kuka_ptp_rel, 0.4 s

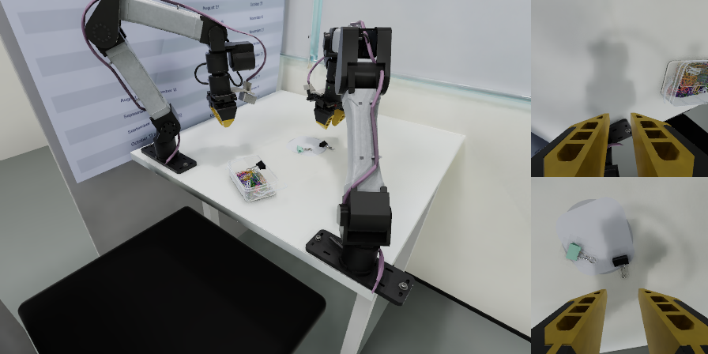R joints 38 136 128 -79 0 -39, 373 -21 85, 3 3 -100, 97 -24 3, 38. L joints -32 67 50 -71 8 -9, 137 196 106, -5 -13 -99, -39 -91 14, 24. Camera -410 -424 471, 63 53 -56, 65 -76 0

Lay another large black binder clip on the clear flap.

R: PTP_REL {A1 0.13, A2 5.39, A3 8.43, A4 -3.42, A5 0.49, A6 -5.52}
R: GRIP(38.1)
L: PTP_REL {A1 7.93, A2 -0.53, A3 -0.48, A4 -1.49, A5 0.96, A6 7.64}
L: GRIP(24.0)
